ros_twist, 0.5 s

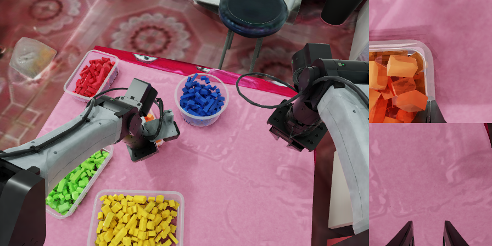R 360 -228 158, 6 -5 -100, -57 -82 1, 28. L 354 105 41, 13 -12 -98, -87 -48 -6, 0. Camera 104 -23 702, 45 4 -89, 10 -100 0

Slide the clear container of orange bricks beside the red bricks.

right_twist: {linear: {x: 0.111, y: 0.146, z: -0.044}, angular: {x: -0.02, y: -0.07, z: -0.09}}
right_gripper: {position: 0.033}
left_twist: {linear: {x: 0.181, y: 0.099, z: -0.005}, angular: {x: -0.03, y: -0.01, z: -0.84}}
left_gripper: {position: 0.000}
